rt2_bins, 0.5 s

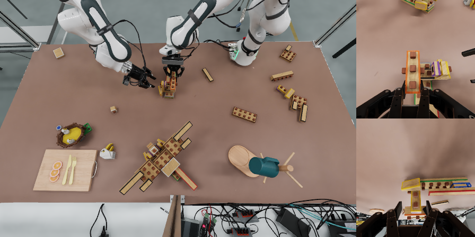R 280 -145 127, 5 71 -70, -100 8 1, 60. L 250 -15 111, 50 -4 -87, -8 -100 0, 32. Camera 827 28 939, -34 -2 -94, 0 100 -2

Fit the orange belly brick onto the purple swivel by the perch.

0 128 128 128 128 128 128 86 128 128 128 128 128 128 255
